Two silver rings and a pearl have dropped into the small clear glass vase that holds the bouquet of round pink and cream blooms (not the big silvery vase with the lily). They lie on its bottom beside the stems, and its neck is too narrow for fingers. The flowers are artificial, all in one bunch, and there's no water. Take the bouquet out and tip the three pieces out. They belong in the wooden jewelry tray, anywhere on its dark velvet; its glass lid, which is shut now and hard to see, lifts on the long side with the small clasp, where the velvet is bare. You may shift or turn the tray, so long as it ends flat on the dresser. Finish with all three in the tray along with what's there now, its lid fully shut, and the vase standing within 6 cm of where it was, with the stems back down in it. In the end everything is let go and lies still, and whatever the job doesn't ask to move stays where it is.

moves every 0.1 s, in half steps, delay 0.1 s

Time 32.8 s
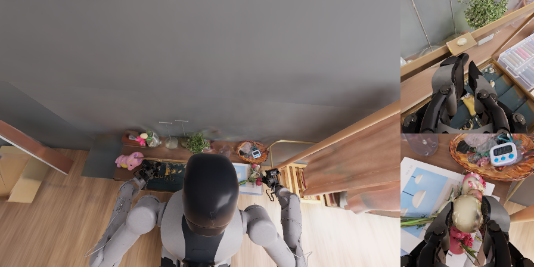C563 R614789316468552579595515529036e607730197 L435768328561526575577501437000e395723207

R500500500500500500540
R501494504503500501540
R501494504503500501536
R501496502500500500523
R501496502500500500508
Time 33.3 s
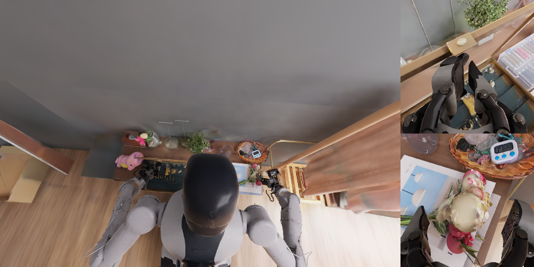C563 R614790316468552579595515529103e607731197 L435768328561526575577501437000e395723207

hold
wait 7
R487476520512502500500e489510498
R460414562539510498500e466530491
R440354587563514497500e446546490
R446362567554510498500e451542494
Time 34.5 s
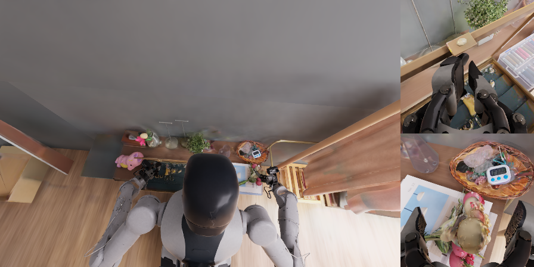C563 R610778324472538588596508527108e604733196 L435768328561526575577501437000e395723207

R474430529524506501500e473522499
R493484507506502501500
hold
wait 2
R498504504503506505500e488510500
R492512517508518519500e467528505
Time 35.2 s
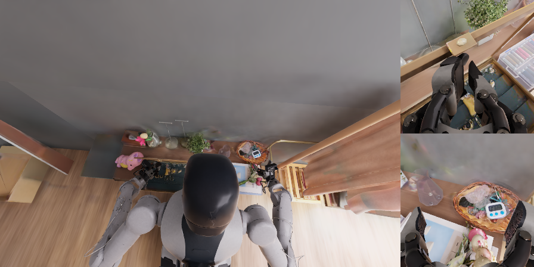C563 R605765331476522595597503524108e597739196 L435768328561526575577500437000e395723207

R479520533512530537500e439552513
R456524550517540551500e415570527
R433520565518544560500e396578542
R405510577518542564500e384576557
R383494581518534564500e384564567
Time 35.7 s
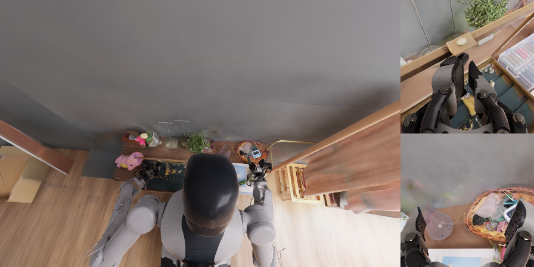C563 R596770342503507600592539495108e581751202 L435768328561526575577500437000e395723207

R376478577514526558500e396548568
R393470563511516546500e417532559
R426470541507508529500e447518540
R469486518503504512500e476506518
R492494505
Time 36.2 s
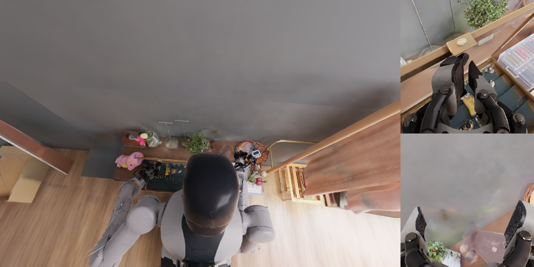C563 R573766356519503598569570484108e561761215 L435768328561526575577500437000e395723207

hold
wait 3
R490514507495498496500e503502508
R464554526482496488500e510510527
R433598544469494475500e521518553
R412620553463492458500e529520577
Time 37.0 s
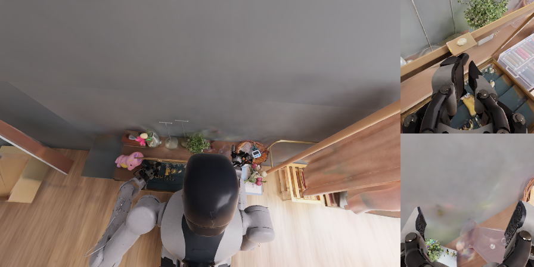C563 R568774359519510598573565479108e561763219 L435768328561526575577500437000e395723207

R418618549464492442500e532518589
R440600544471494433500e534512592
R470574534479496432500e533504586
R491544527489498440500e529500570
R502522518496498462500e520498545
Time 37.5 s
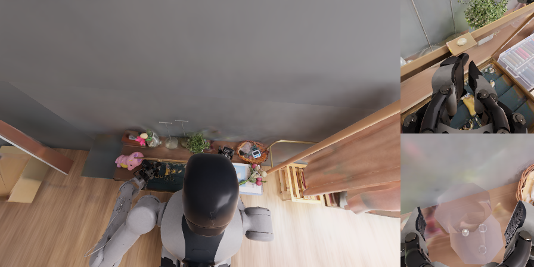C563 R555798369527523594595512470108e568766238 L435768328561526575577500437000e395723207

R502506511499498484500e510498519
R504500502
hold
R504500499
hold
